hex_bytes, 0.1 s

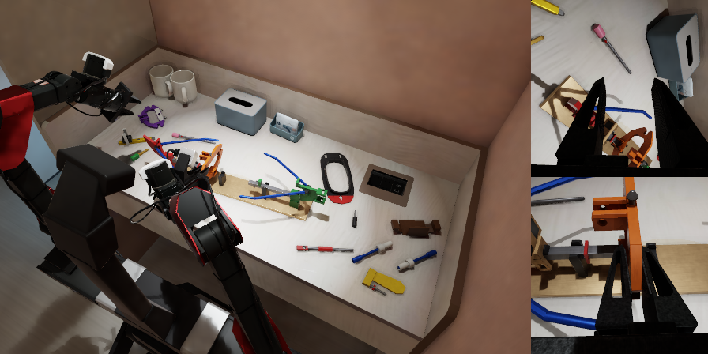R -171 751 703, 34 32 88, 93 0 -36, 8. L -377 654 862, 34 70 62, 64 -66 40, 33. Camera 854, 0 74 67, 100 0 0

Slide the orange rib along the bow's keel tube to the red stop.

7F07F7808800800800FFF800800800800800800ACE
